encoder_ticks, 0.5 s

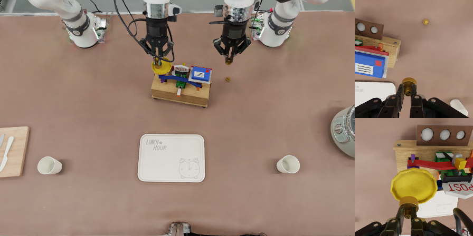R joints 40 -6 21 -126 -32 128 -90, 345 -79 291, 47 -6 -88, 14 99 0, 12. L joints -32 -20 -17 -135 9 124 125, 356 201 322, 25 4 -97, -7 100 2, 12. Camera 852 20 1050, -33 -2 -94, -1 100 -2
2508,1985,2281,611,1681,3501,1021,12,1686,1819,1860,517,2153,3460,3470,12

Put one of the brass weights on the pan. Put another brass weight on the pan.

2509,1998,2284,631,1675,3493,1025,0,1682,1793,1867,497,2135,3466,3475,0
